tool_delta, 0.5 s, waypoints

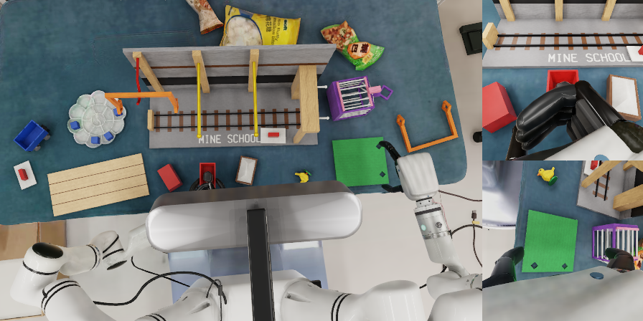R 367 978 135, -42 85 30, -17 -40 90, 105, tips -2 71 141, -9 166 143, -18 70 92, -34 75 80, -51 77 69. L -94 1069 105, 0 65 76, 100 -1 0, 41, tips -1 94 123, 17 130 147, 20 69 88, 37 74 78, 53 78 69. Camera 1127, 0 99 15, 100 0 0

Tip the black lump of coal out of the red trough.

L508493497501498499459
